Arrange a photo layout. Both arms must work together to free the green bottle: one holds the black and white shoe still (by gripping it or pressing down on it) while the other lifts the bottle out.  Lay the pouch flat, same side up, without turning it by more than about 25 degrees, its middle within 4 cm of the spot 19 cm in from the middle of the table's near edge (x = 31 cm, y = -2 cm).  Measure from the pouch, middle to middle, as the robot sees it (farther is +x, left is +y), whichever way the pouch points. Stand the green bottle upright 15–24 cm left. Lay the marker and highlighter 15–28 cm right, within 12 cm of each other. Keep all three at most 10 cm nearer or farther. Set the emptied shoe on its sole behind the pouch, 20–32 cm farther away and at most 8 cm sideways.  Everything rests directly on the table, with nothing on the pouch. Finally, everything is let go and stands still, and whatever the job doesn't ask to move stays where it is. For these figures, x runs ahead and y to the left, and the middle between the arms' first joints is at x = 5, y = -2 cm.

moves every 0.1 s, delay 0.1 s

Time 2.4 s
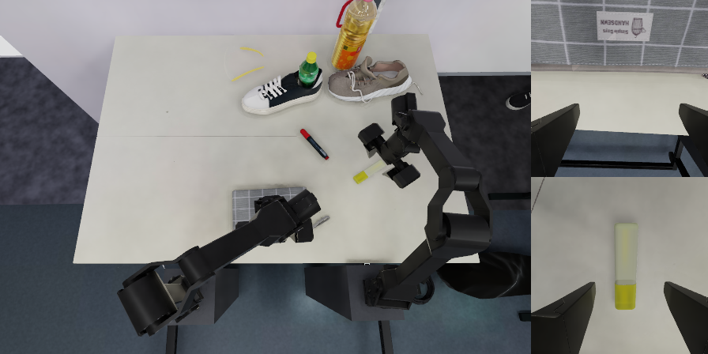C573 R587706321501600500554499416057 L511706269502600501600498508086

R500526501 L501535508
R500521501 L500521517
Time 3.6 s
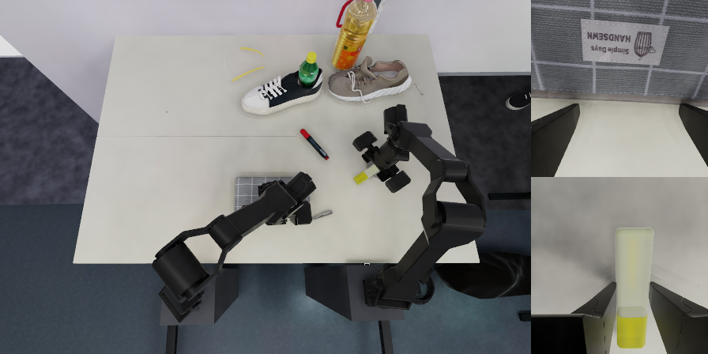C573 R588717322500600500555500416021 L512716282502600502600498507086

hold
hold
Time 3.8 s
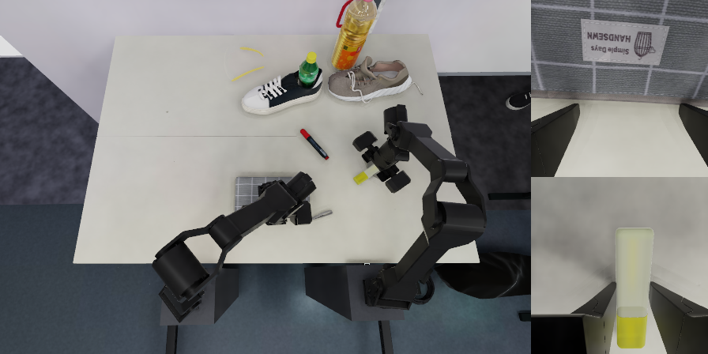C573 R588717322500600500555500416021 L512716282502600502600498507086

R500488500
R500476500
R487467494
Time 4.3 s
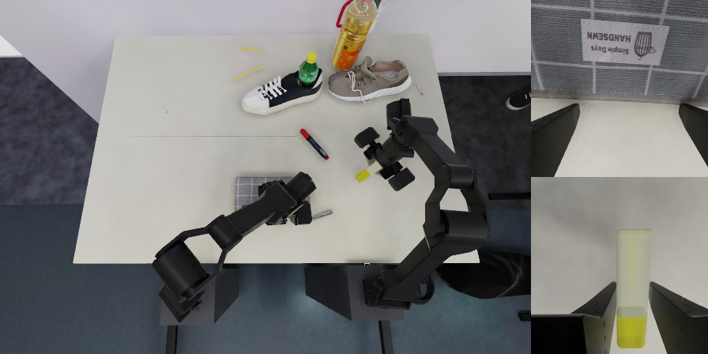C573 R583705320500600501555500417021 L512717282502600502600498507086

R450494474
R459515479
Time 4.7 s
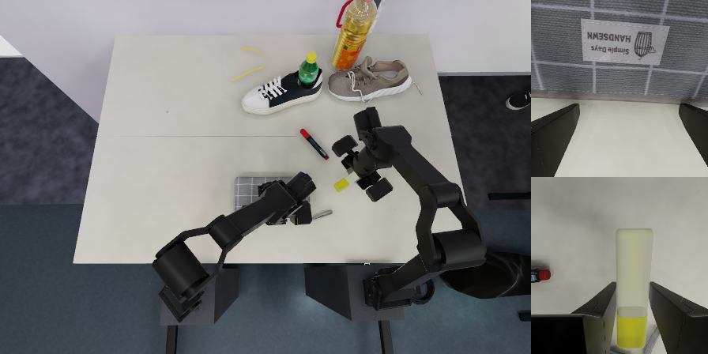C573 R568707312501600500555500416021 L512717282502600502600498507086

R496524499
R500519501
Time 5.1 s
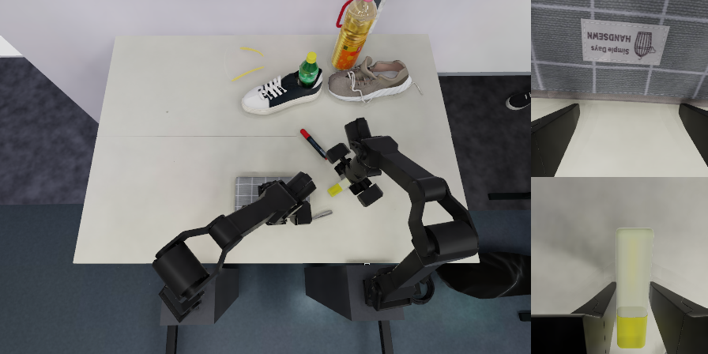C573 R566716311500600501555501416021 L512717282502600502600498507086

R500504499
hold
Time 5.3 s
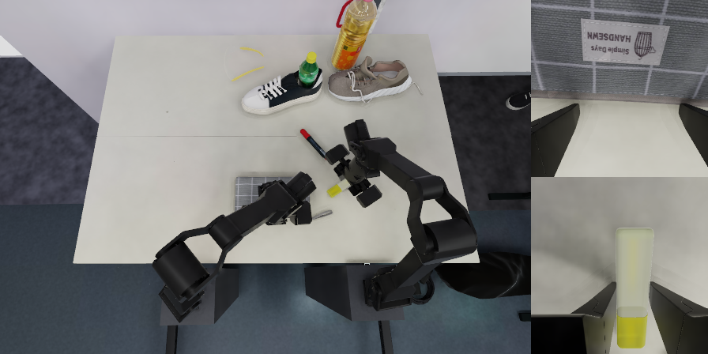C573 R566717311500600501555501416021 L512717282502600502600498507086

hold
R500500500499500500516
R500500500499500500516
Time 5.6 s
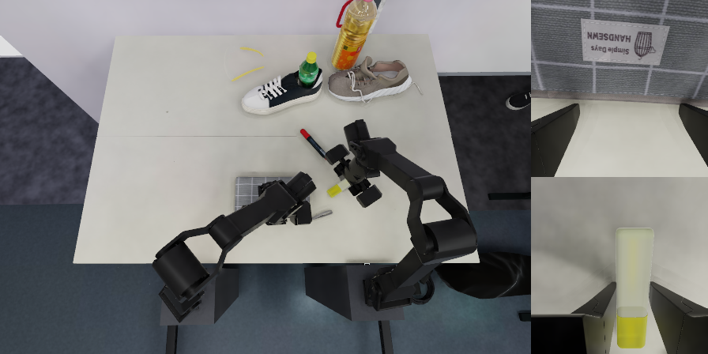C573 R566717311500600500555500416022 L512717282502600502600498507086

R500500500500500500515
hold
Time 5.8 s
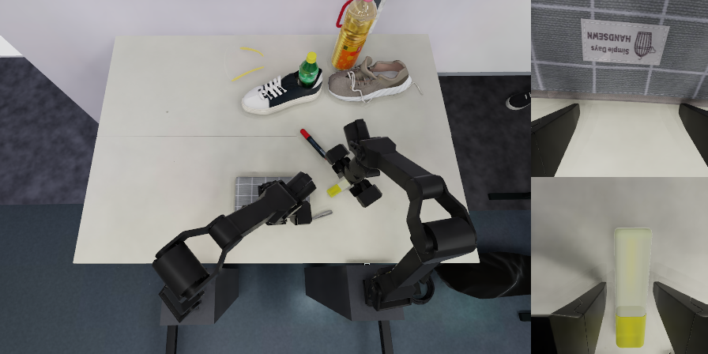C573 R566717311500600500555500416037 L512717282502600502600498507086

hold
hold
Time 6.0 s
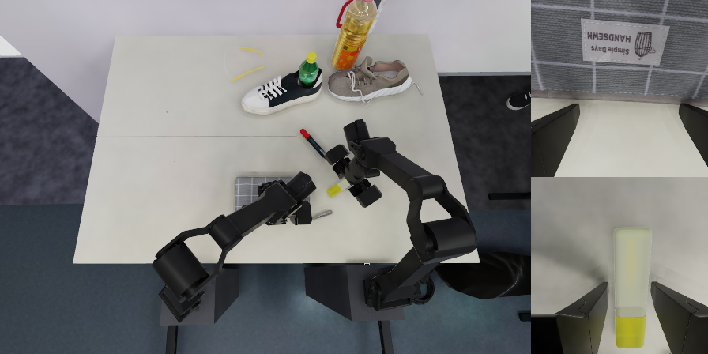C573 R566717311500600500555500416035 L512717282502600502600498507086

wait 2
R500486500
R500471500
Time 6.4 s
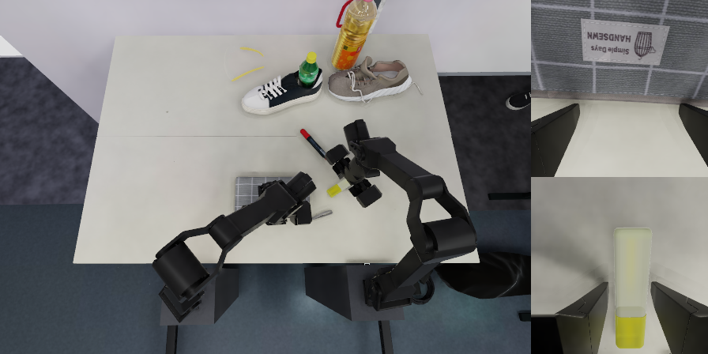C573 R566716312500600501555501416035 L512717282502600502600498507086

R494463508500491500519
R488464516500482499519
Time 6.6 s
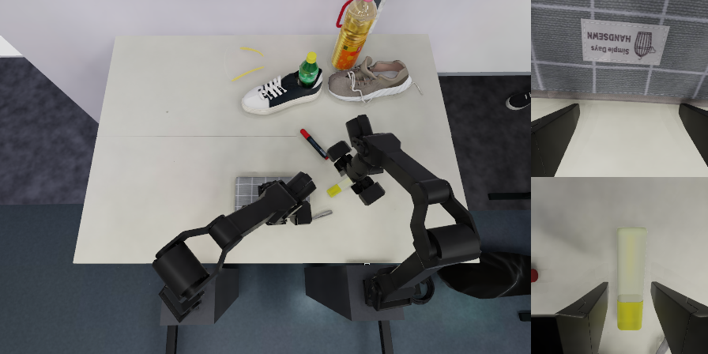C573 R566708312500600500557500418046 L512717282502600502600498507086

R484477522500471499508
R483491524500464499500
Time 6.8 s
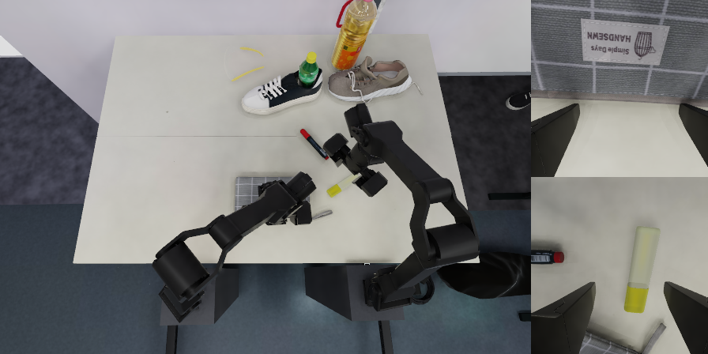C573 R562702317500600500571500430054 L512717282502600502600498507086

R483499525500460499500
R483500525500460499500
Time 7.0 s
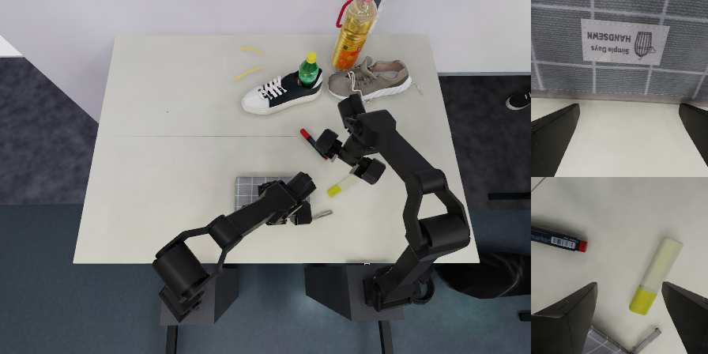C573 R560702321500600500585500447054 L512717282502600502600498507086

R483500524500461499500
R483500524500461499500
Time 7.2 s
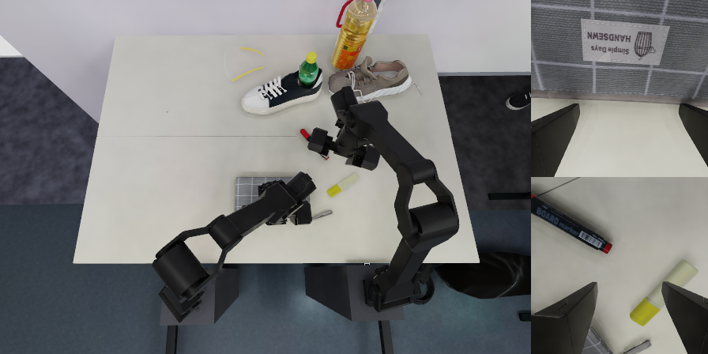C573 R555703327500600500598500479054 L512717282502600502600498507086

R482500525500460499500
R482500525500460499500
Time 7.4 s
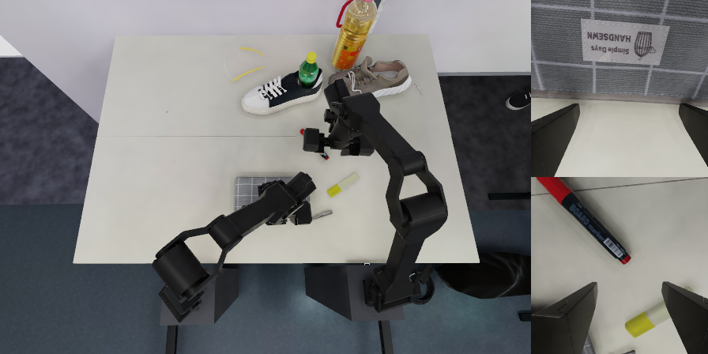C573 R552703332500600499600500506054 L512717282502600502600498507086

R483500524501461499500
R484501523501463499500
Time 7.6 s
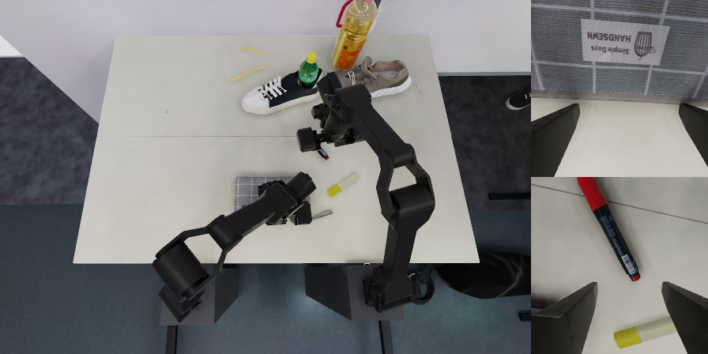C573 R549703336500600499596500527054 L512717282502600502600498507086

R488501518500472499500
R491500513500480499500
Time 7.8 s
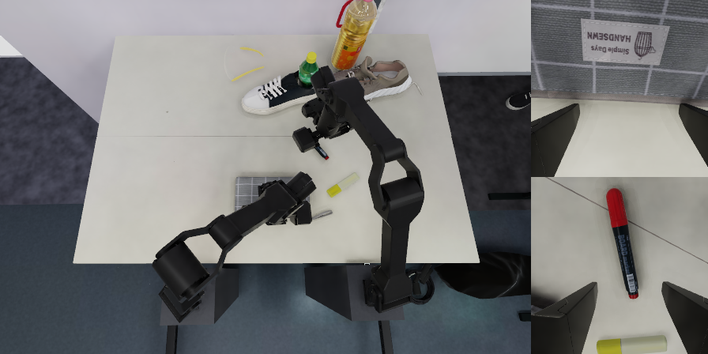C573 R546703341500600499584500554054 L512717282502600502600498507086

R496500506500490499500
R499500502500497500500
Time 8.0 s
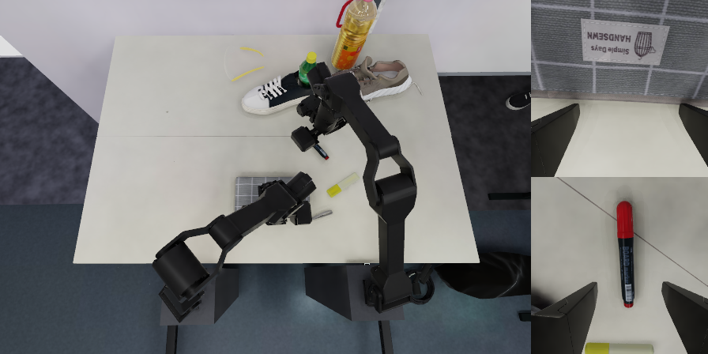C573 R545703342500600499580500561054 L512717282502600502600498507086

hold
hold
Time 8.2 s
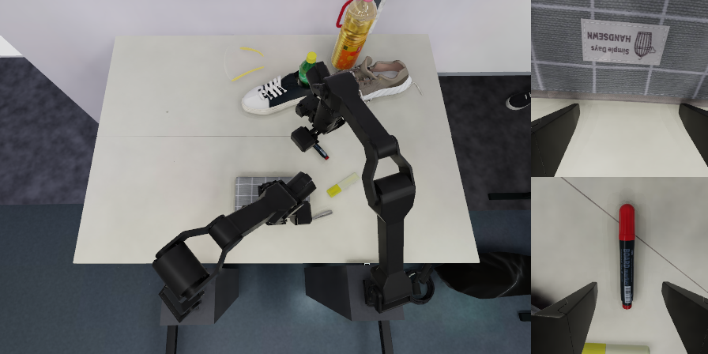C573 R545703342500600499580500560054 L512717282502600502600498507086

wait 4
R500512500500499500500
R499525501
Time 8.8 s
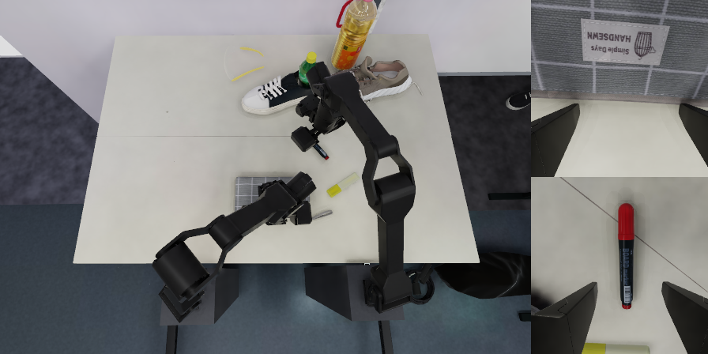C573 R545704342500600499580500560054 L512717282502600502600498507086

R500529501500498500500
R500526500
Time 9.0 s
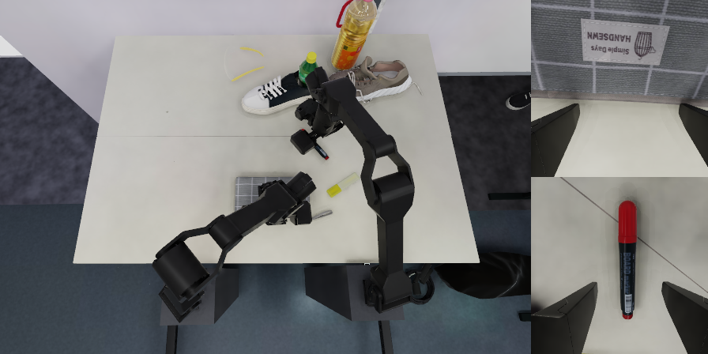C573 R545710342500600499580500561054 L512717282502600502600498507086

R500521500
R500518501
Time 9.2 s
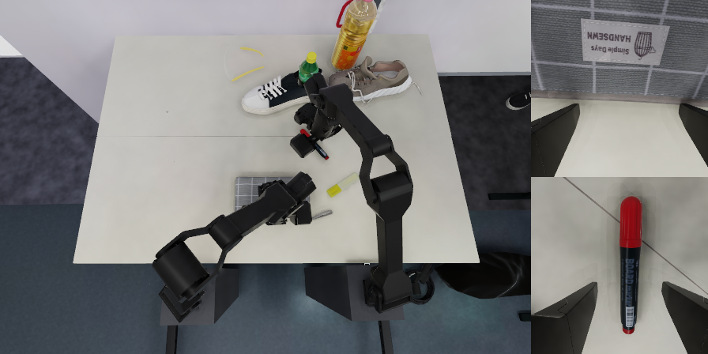C573 R545714342500600499579500562054 L512717282502600502600498507086

R500509501500500499460
R500503500499500499460
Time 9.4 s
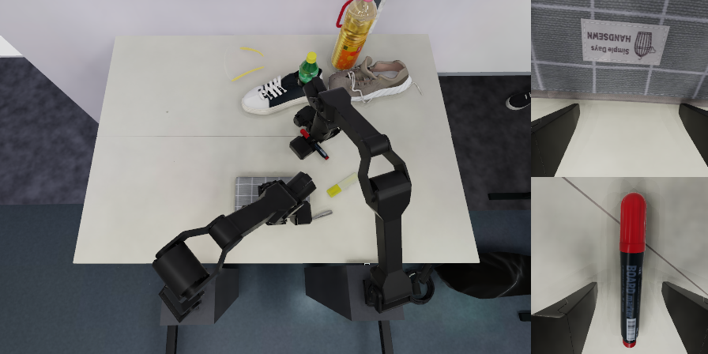C573 R545718342500600499579500562040 L512717282502600502600498507086

R500499501500500500460
R500499500500500500482
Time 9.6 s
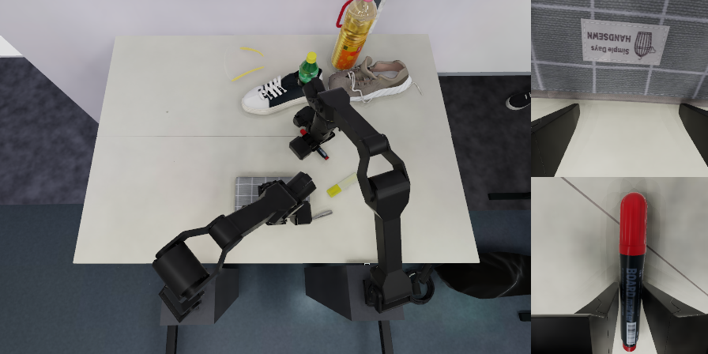C573 R545718342501600498579501562016 L512717282502600502600498507086

R500500500500500500487
R500499501501500500487
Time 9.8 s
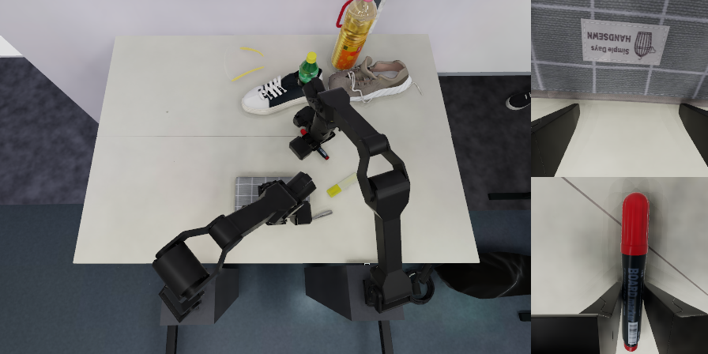C573 R545718342501600498579501562014 L512717282502600502600498507086

R500500500500500500487
hold
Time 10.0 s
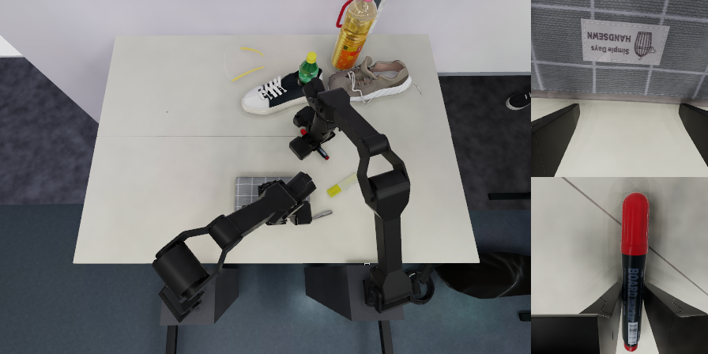C573 R545718342501600499579500562014 L512717282502600502600498507086

hold
hold
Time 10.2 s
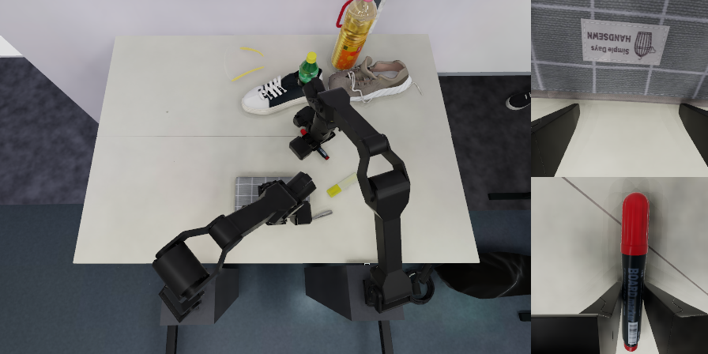C573 R545718342501600498579501562014 L512717282502600502600498507086

hold
R501486500
R500473499
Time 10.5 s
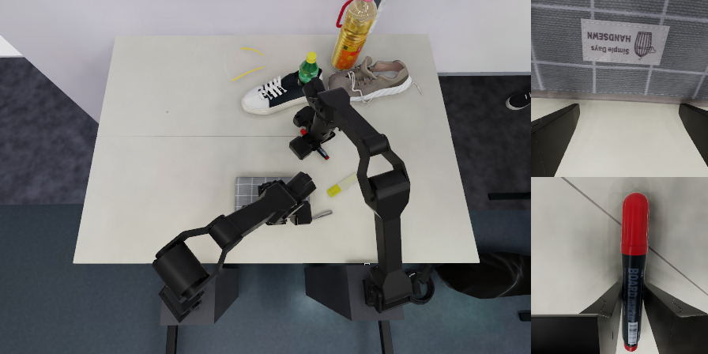C573 R545717342501600499579500562014 L512717282502600502600498507086

R509465483500508500490
R517465468501517500490
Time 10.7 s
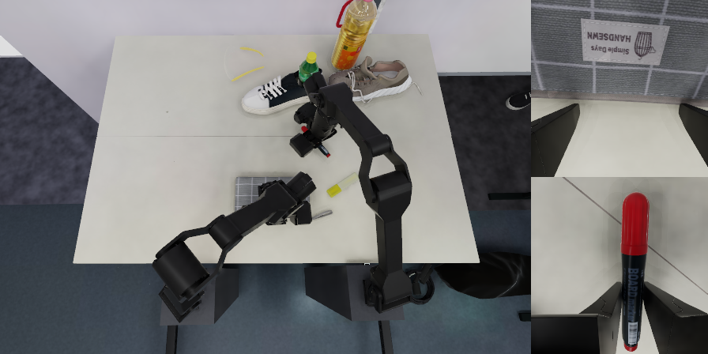C573 R546709340501600498581500559014 L512717282502600502600498507086

R525480453501528501490
R529495444500534501490
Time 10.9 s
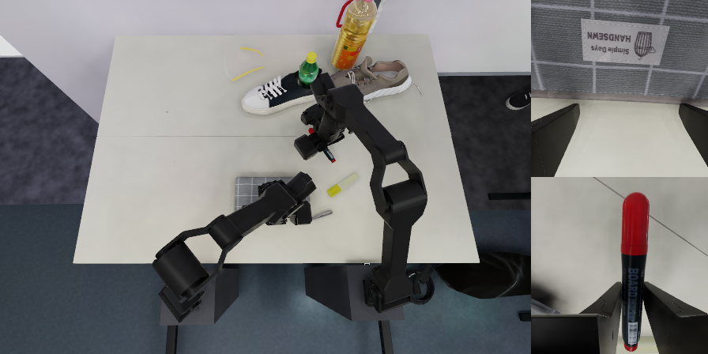C573 R549705333501600499588500548014 L512717282502600502600498507086

R532503439499537501490
R531501440500537501490
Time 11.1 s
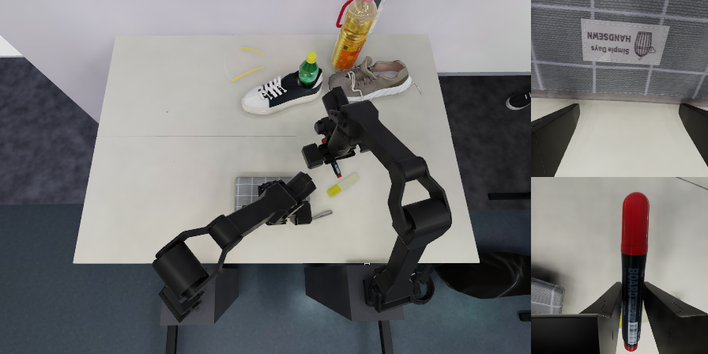C573 R557704319501600499598499519014 L512717282502600502600498507086

R531501441500537501490
R531502440500537501490
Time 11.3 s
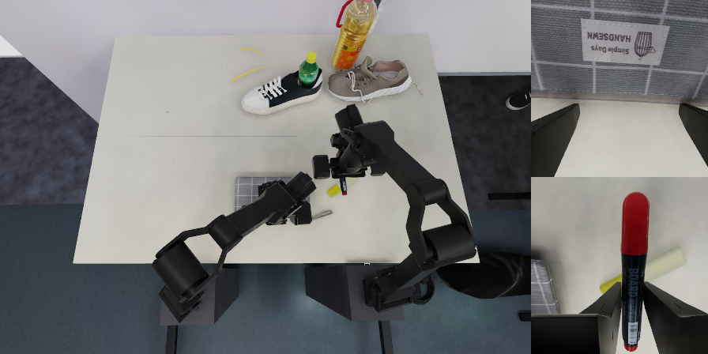C573 R563704307501600499600499493014 L512717282502600502600498507086

R525512451500529501490
R520522462500521500490
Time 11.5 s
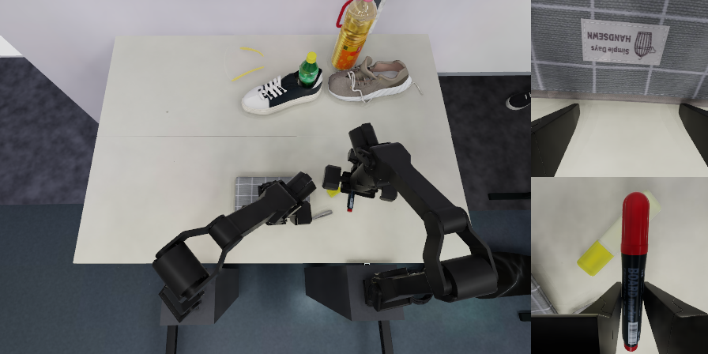C573 R567704298500600499597499475014 L512717282502600502600498507086

R511527481500509500490
R504527494
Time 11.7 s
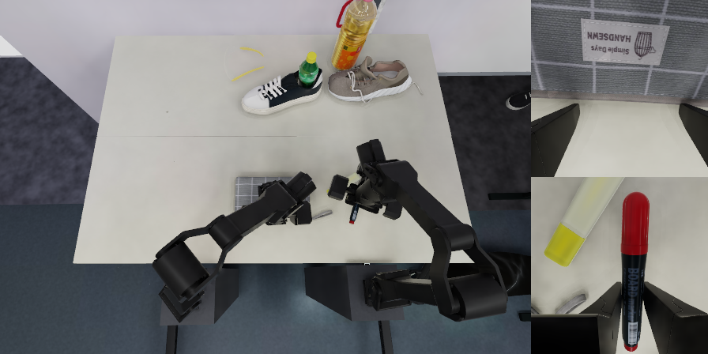C573 R571709292500600499593499463014 L512717282502600502600498507086

R499522501
R500518500
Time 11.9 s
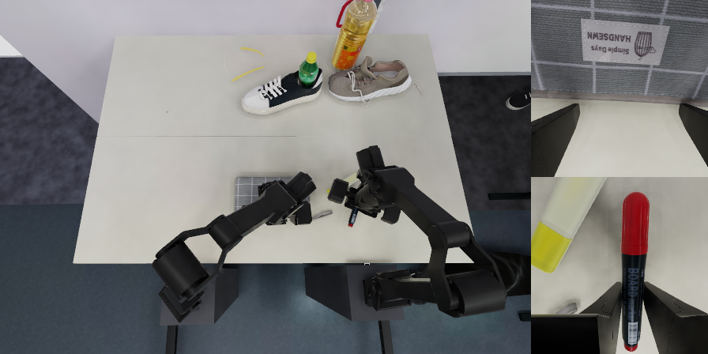C573 R571714291500600500593500463014 L512717282502600502600498507086

R500509501
R500503500
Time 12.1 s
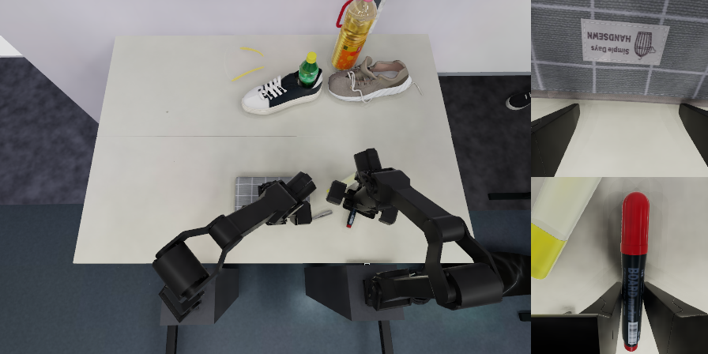C573 R571717291500600500593500463014 L512717282502600502600498507086

hold
hold
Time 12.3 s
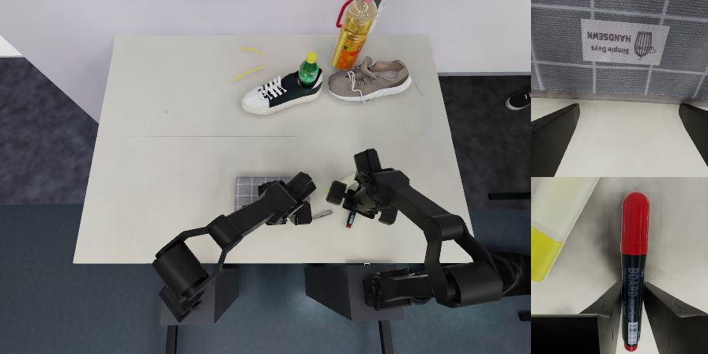C573 R571717291500600500593500463014 L512717282502600502600498507086

hold
R500500500500500500516 L499485498
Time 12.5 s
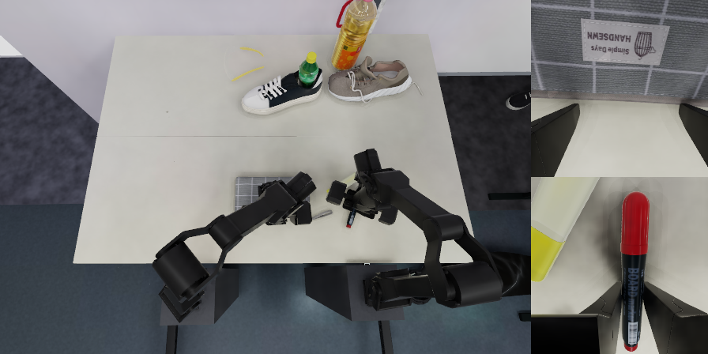C573 R571717291500600500593500463014 L512717282502600502600498507086

R500500500500500500516 L499471495
R500485500500500500515 L498451502502501499460
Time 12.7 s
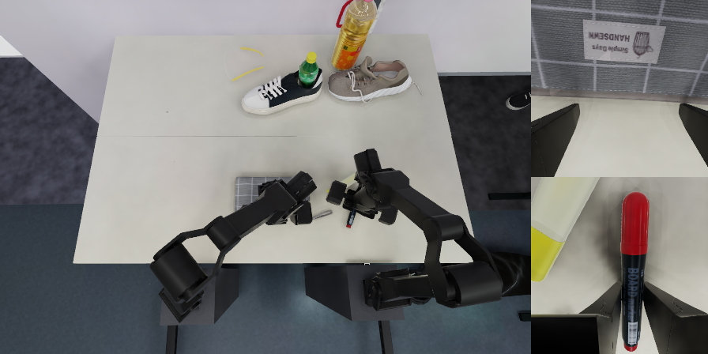C573 R571717291500600500593500463023 L512713282502600502600498507086

R500471499 L495441511503502499460
R495456513505498500531 L491454538509507498460
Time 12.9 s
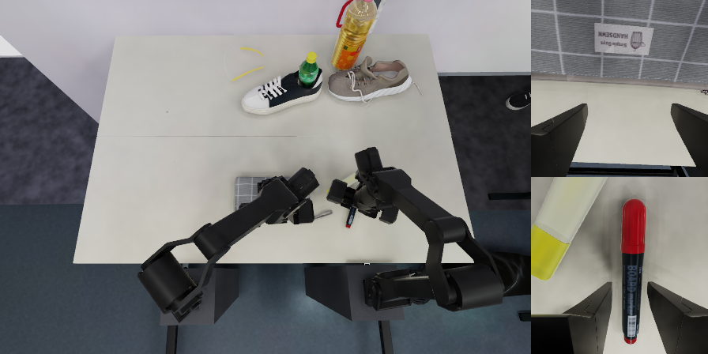C573 R571712291500600499593500463028 L512700283503600503600497506050

R490448527510495500532 L487473558514512497460
R483453547517491499518 L486485570517514496472
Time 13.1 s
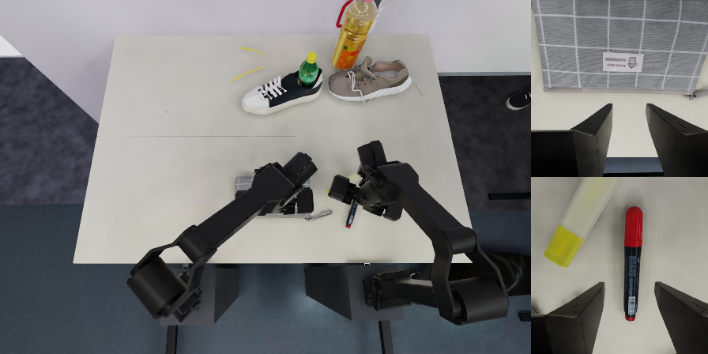C573 R570705295500600503593501464052 L510695291504599509600496501022

R480464557521489498500 L486488571518514496484
R478469562523489498500 L486490570518514497500
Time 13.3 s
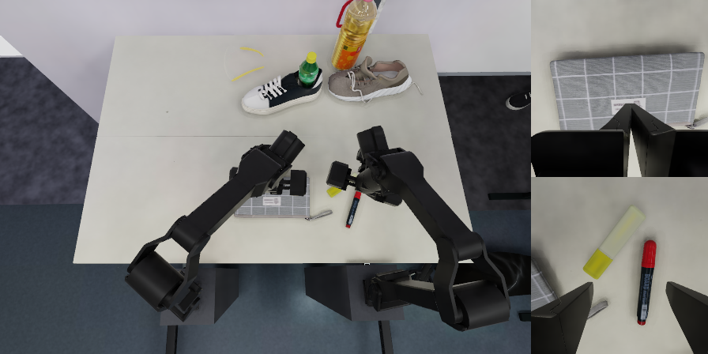C573 R566696305500599516596504471060 L507692305509598520599493490000

R478468562523488499500 L486489571517514497500
R478469562523488499500 L487489571517514496500
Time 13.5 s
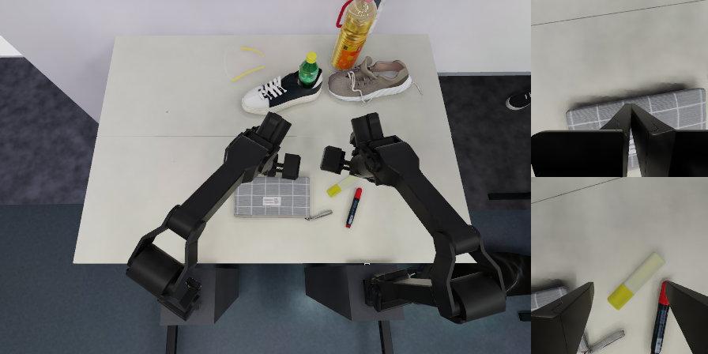C573 R561689320499594535598508482060 L503690323514593533597493477000

R478468563523488499500 L487489570517515496500
R478469562523489498500 L486489570517514497500
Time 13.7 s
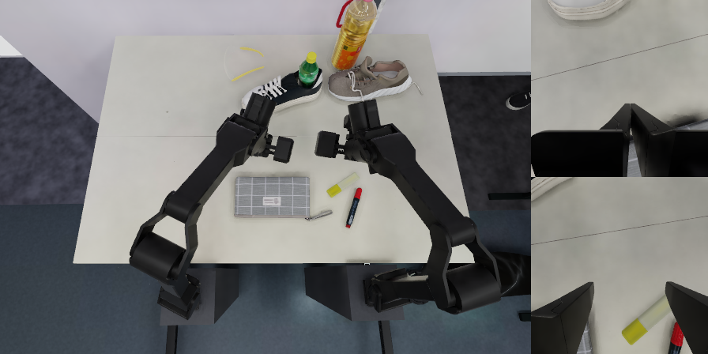C573 R557684330497589546599509490060 L501689334519590540595493470000

R478468562523488498500 L487489570517514497500
R477468562523488498500 L487490568516514496500
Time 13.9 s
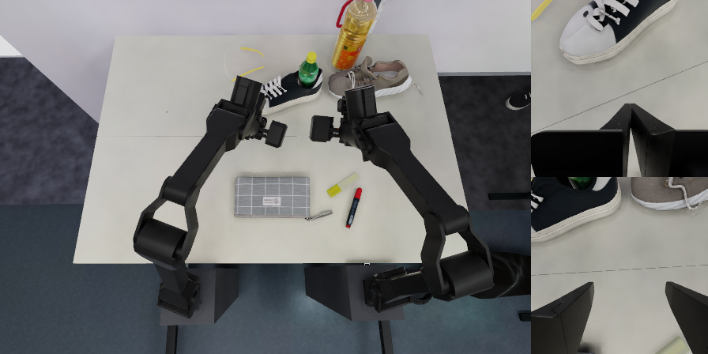C573 R553679343493581559600509499060 L499687348526584548591495459000

R478468562523488499500 L487489566516514496500
R478469560522488499500 L491491551512511497500
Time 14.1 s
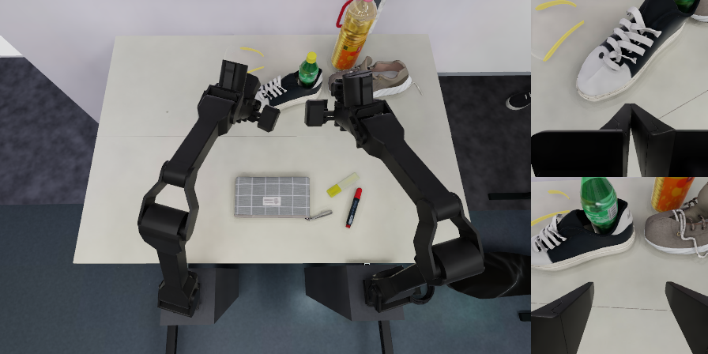C573 R548671359488568572599506511060 L496685365535576555586497448000

R478470557522489499500 L494493537509507498500
R484476544517492499500 L498497517504504499500
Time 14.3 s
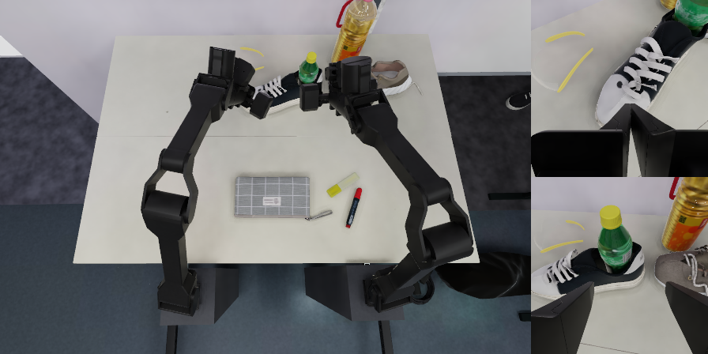C573 R544666371482557580598503520060 L494684373539572557583499444000

R488483531512494499500 L499499505
R494493515505497499500
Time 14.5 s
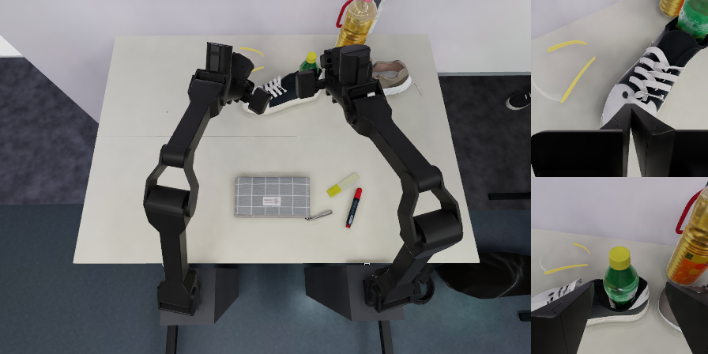C573 R541663376479551584597501524060 L494684375540571558582500443000

R498498505
hold
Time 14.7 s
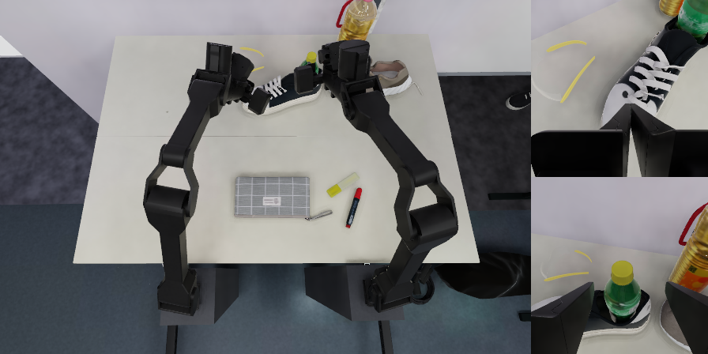C573 R540662379477548585597500526060 L494684375541571558582500443000

hold
hold
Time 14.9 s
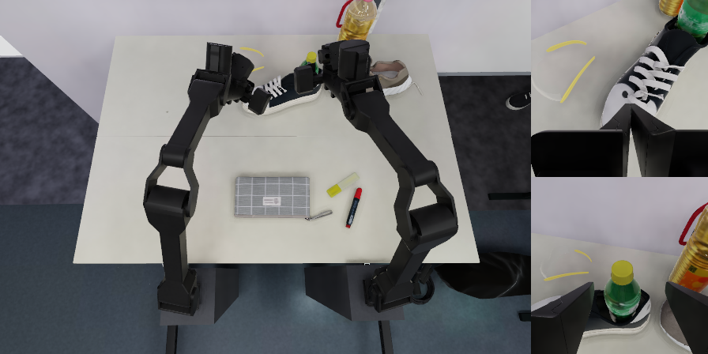C573 R540662379477548585597500526060 L494684375541571558582500443000

L504513506
L509525511500499501500
R496508509 L511529511
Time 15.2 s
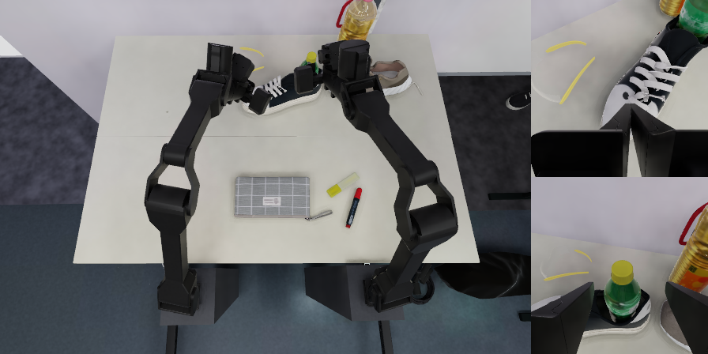C573 R540662379477548585597500526060 L495686376541571558582500442000

R491517519500499501500 L509525509
R490520523 L504519506
